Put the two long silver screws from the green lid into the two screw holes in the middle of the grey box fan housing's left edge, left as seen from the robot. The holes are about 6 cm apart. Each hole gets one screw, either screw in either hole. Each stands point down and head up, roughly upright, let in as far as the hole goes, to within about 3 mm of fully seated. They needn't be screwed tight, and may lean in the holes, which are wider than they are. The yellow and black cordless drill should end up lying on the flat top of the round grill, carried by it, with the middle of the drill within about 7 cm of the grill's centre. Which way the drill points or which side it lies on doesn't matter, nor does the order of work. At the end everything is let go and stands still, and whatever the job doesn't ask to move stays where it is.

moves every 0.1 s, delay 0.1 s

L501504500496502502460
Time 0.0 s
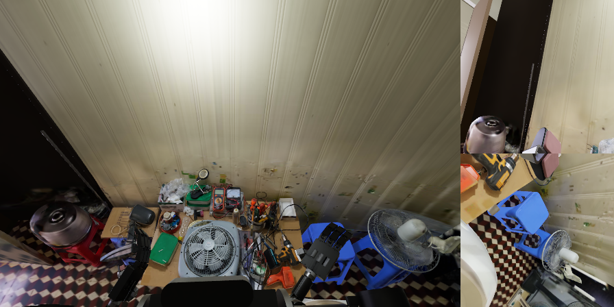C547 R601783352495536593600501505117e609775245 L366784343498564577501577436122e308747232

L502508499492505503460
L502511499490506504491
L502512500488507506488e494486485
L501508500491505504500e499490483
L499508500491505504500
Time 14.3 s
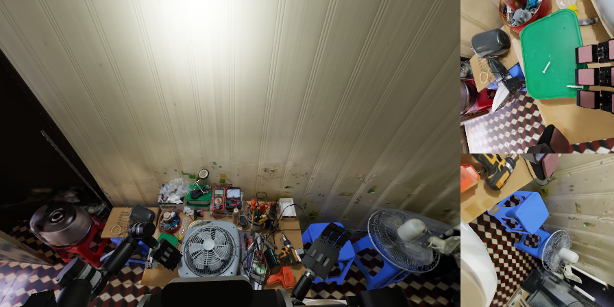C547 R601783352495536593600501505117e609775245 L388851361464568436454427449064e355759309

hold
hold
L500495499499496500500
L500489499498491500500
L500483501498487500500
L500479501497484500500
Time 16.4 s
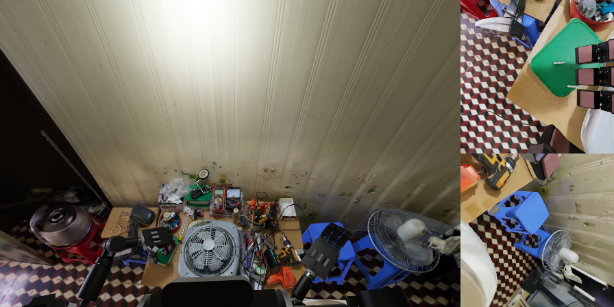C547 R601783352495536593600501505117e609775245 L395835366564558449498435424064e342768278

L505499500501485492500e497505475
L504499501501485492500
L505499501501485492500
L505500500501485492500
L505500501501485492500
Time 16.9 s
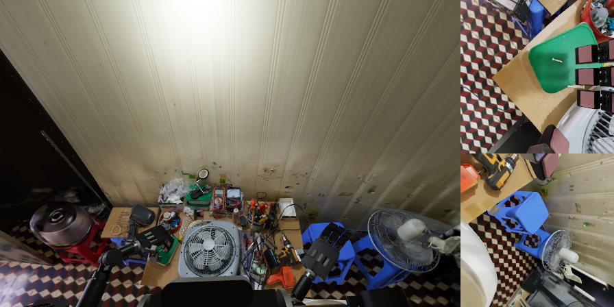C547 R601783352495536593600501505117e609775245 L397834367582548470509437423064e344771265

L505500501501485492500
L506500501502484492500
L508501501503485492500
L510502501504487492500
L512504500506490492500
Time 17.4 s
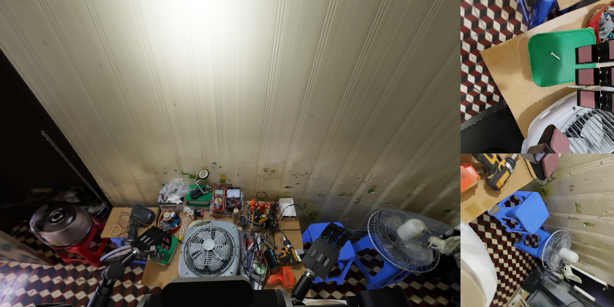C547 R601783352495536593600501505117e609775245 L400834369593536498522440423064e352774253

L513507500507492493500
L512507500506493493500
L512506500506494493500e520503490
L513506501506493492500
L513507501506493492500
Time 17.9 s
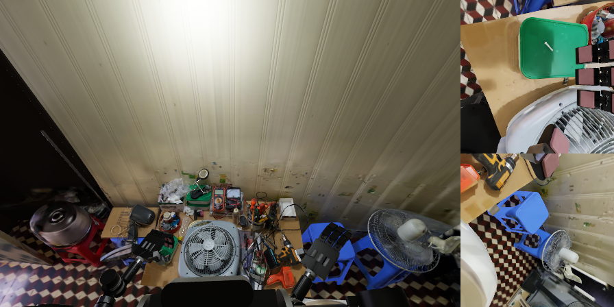C547 R601783352495536593600501505117e609775245 L406837370596526514526449418064e360775248

L509504500504495494500
L509504501504495495500
L510506501506495495500
L511505501505495494500
L509505502504495495500
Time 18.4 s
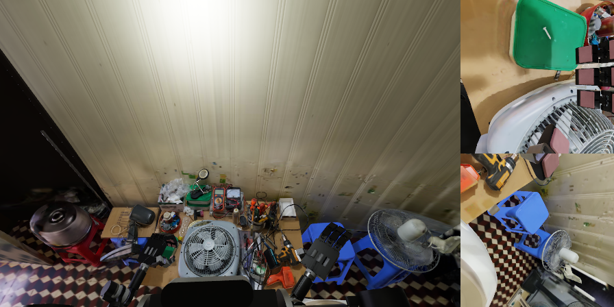C547 R601783352495536593600501505117e609775245 L411841371596515525530455416064e376775248

L508504502504495495500
L507504501504496496500
L507504501503497497500
L506504501502497497500
L506503501503497497500
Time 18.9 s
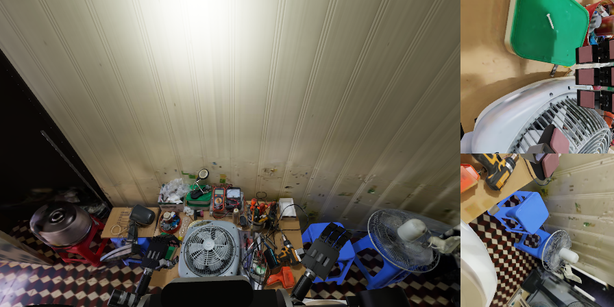C547 R601783352495536593600501505117e609775245 L414843371594507533533459415064e383775253

L505503501503498497500
L504502502502498498500
L503502501
L503502500
L503502500
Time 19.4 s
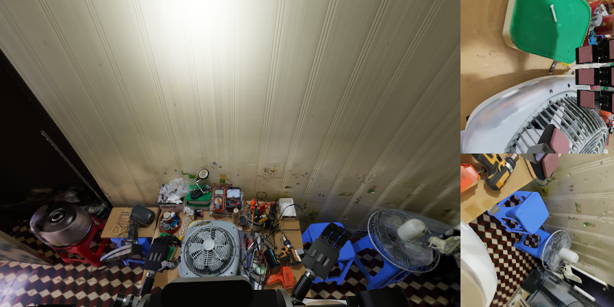C547 R601783352495536593600501505117e609775245 L416844372593504536534461414064e384775257

L503502500
L502502501
L502502501
L502501500
L501501500
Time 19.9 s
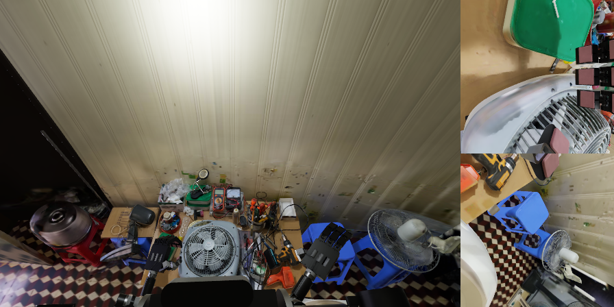C547 R601783352495536593600501505117e609775245 L418845372593504536534461414064e384775258

L501501500
L502501500
L502502500
L502502501
L502501501
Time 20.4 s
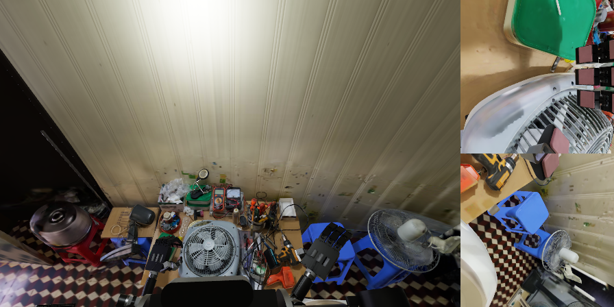C547 R601783352495536593600501505117e609775245 L419847372593504536534461414064e384775259

L501501500
L501501500
L502501500
hold
hold
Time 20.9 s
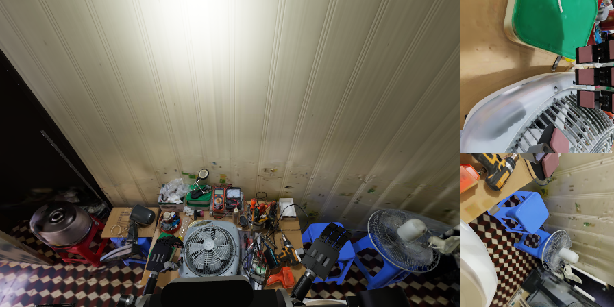C547 R601783352495536593600501505117e609775245 L419847371593504536534461414064e384775260

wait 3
L500502499
L501503497
L501502497
L500502497
L500503497
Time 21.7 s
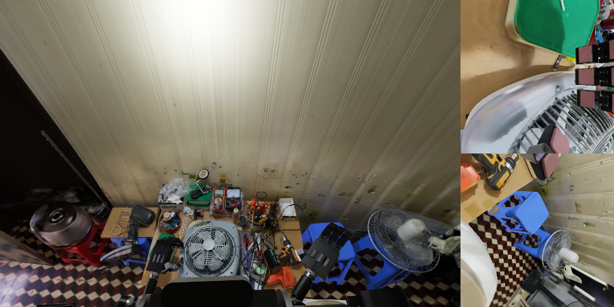C547 R601783352495536593600501505117e609775245 L420848370593504536534462414064e384775261

L500503497
L500502497
L501502497
L501502498
L500501498
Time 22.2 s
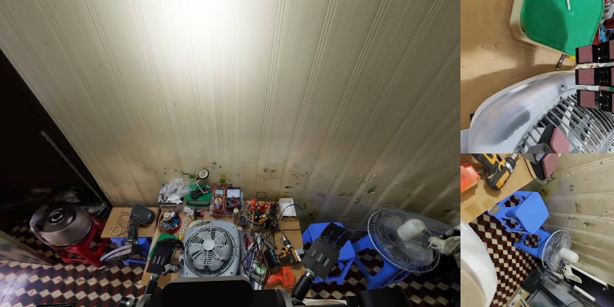C547 R601783352495536593600501505117e609775245 L420849369593504536534461414064e384775261

L500501499
L500502498
L500501498
L500501498
L500502498
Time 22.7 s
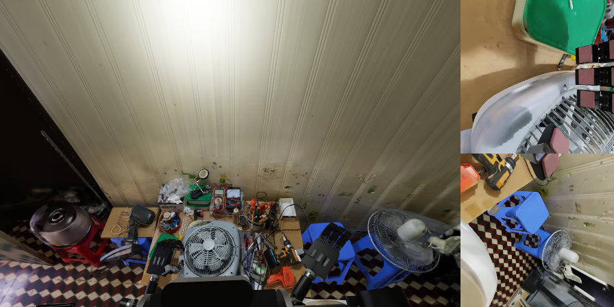C547 R601783352495536593600501505117e609775245 L420850368593504536534462414064e384775261

L501502498
L501501498
L500501498
L500502498
L500502499
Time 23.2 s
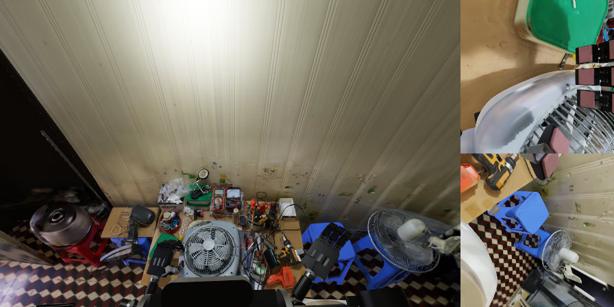C547 R601783352495536593600501505117e609775245 L421851367593504536534461414064e384775261

hold
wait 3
L500500500
L501501501
hold
L501501501
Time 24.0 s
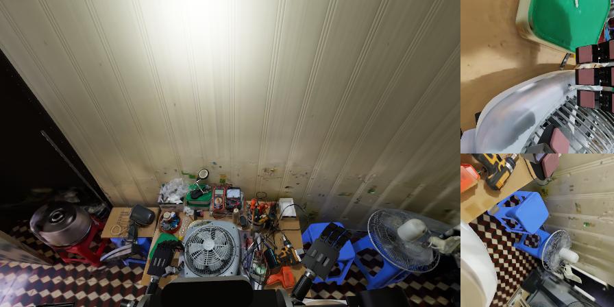C547 R601783352495536593600501505117e609775245 L421851367593504536534461414064e383775263

L501502501
L500502501
L500502501
L501502500
L500502500
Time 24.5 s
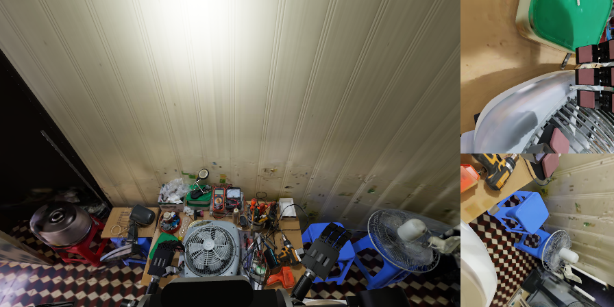C547 R601783352495536593600501505117e609775245 L421852367593504536534461414064e382774265

L500502500
hold
hold
hold
hold
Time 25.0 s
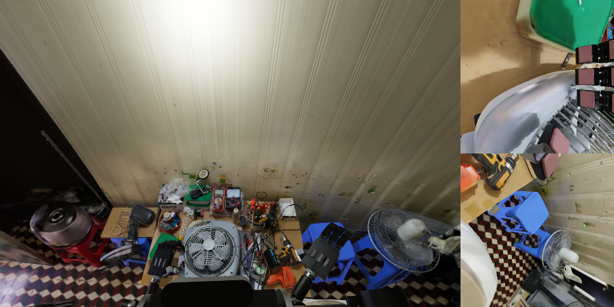C547 R601783352495536593600501505117e609775245 L421853367593504536534461414064e383774263

hold
L500499499496501502500
L500498498493502504500
L501496494492502506500
L502495494489503507500
L502495495488503508500
L501495496489503509500
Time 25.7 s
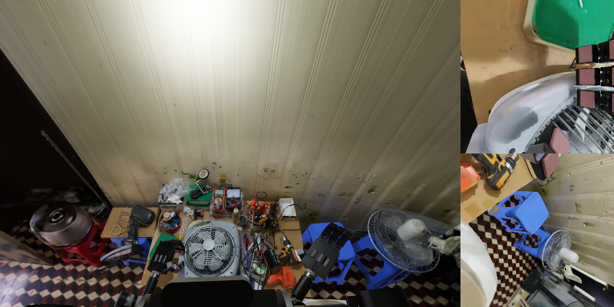C547 R601783352495536593600501505117e609775245 L421851366594519530535448422064e385775249

L500496497489504509500
L500497498489504508500
L499498499495502506500
L499500500500502504500
Le495500501
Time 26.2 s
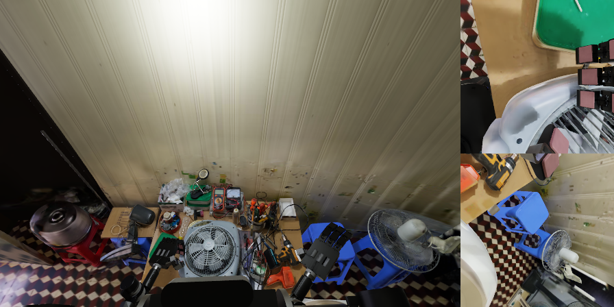C547 R601783352495536593600501505117e609775245 L422850365592532522537441429064e375776245

hold
hold
hold
hold
hold
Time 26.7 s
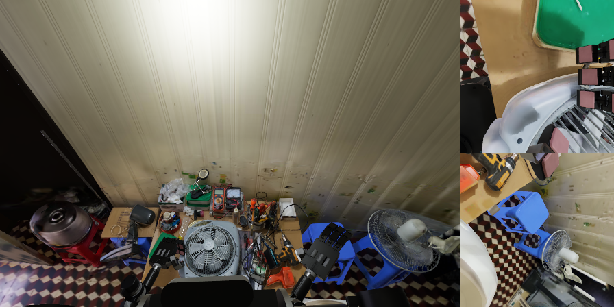C547 R601783352495536593600501505117e609775245 L422850365592532521537441428064e374776245

hold
hold
L500500500500500500507
L500500500500500500507
hold
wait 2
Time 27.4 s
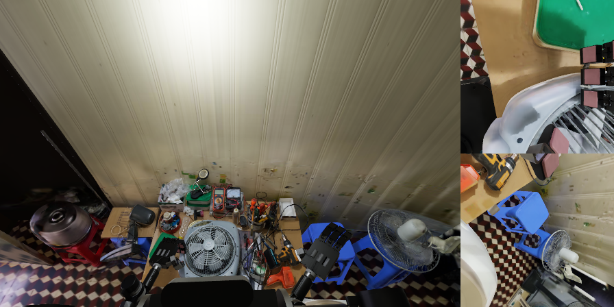C547 R601783352495536593600501505117e609775245 L422850365592532521537441428070e374776245

hold
hold
L500500500500500500507
L500500500500500500507
hold
hold
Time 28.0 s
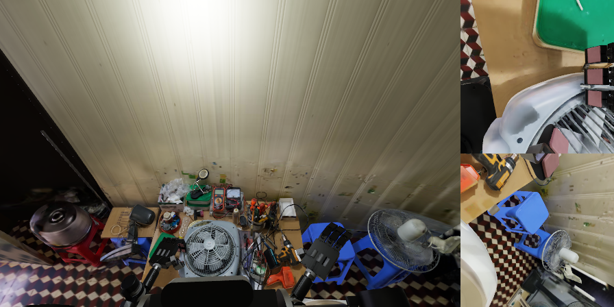C547 R601783352495536593600501505117e609775245 L422850365592532521537441428077e372776246

hold
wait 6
L498494500
L497488500
L494484502500500501500
L492481502499499501500e437492526
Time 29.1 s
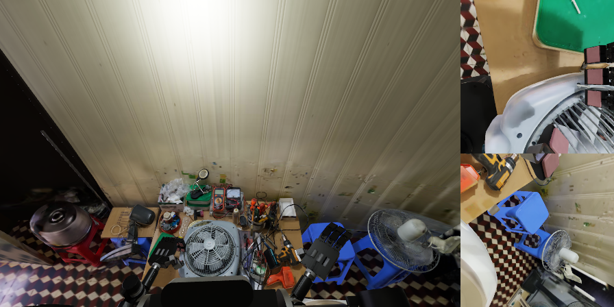C547 R601783352495536593600501505117e609775245 L421845365592531523538440429076e362775249

L488484503494494501500
L487485506489488500500
L489488507490489499500
L491491507492491500500
L490492506492491500500
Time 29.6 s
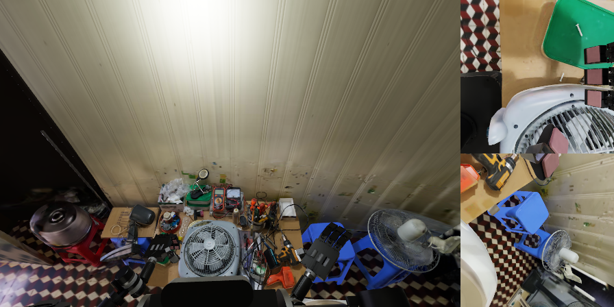C547 R601783352495536593600501505117e609775245 L414839368587537533549431447076e344772260

L495494504496495499500
L495497505496495500495
L490498507493492500495
L490496509492491499500
L495497505496495500500
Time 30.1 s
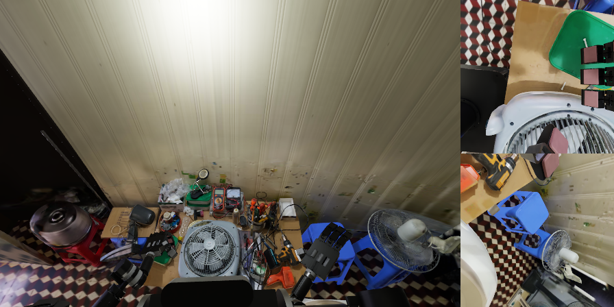C547 R601783352495536593600501505117e609775245 L409837370582540540555425463071e345772266

L495499506497495500500
L491503507494493500500
L491502509493493500500
L492501508495494500500
L492502509495494500500
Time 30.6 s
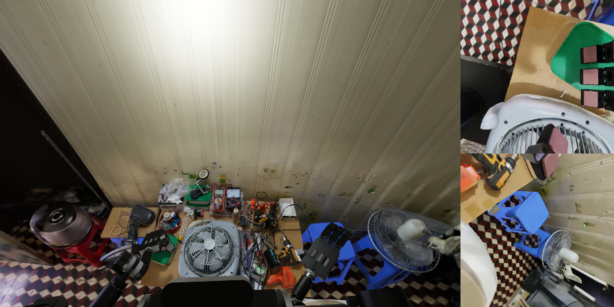C547 R601783352495536593600501505117e609775245 L404838374578544545558422476071e348772272

L491504509494493500500
L491503510494493500500
L491503509494493500500
L491503510495493500500
L491504509495494500500
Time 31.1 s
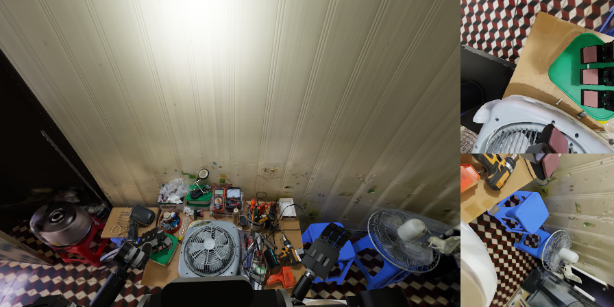C547 R601783352495536593600501505117e609775245 L399840378571550549560420493071e351771279

L491504509494494500500
L491503510494493500500
L495501507497496499500
L495502506497496499500
L492504506496495500500
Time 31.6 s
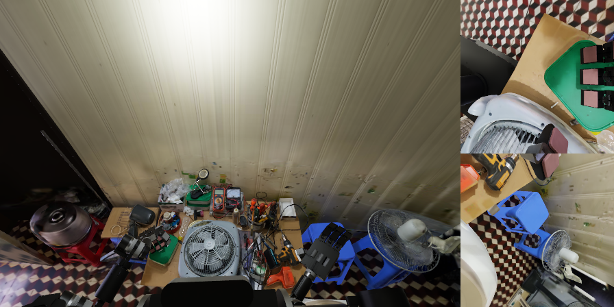C547 R601783352495536593600501505117e609775245 L394842381567554552559420507071e354770286

L493502507496495500500
L493503506496496500500
L494502506497496500500
L495502505497496500500
L497501504498498500500
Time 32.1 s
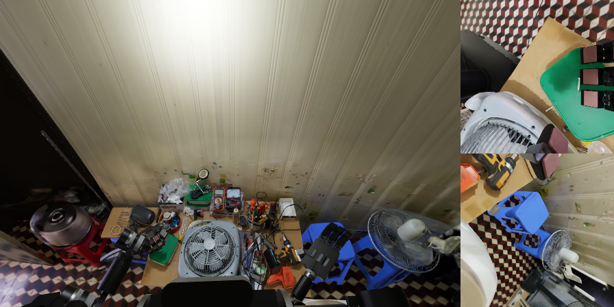C547 R601783352495536593600501505117e609775245 L390844384562557553558421517071e357768291

L497501504498498500500
L496502504498497500500
L497502504498498500500
L497502503498498500500
L497501503498498500500
